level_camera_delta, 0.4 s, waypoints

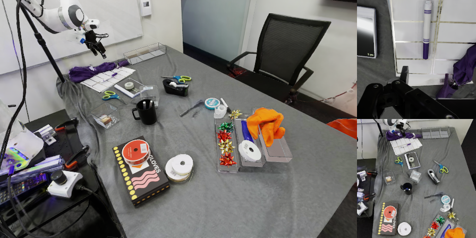R -514 448 1093, 11 98 16, -81 0 59, 88. Camera 607, -4 68 73, 100 6 0

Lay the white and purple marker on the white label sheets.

R497497488497498501501
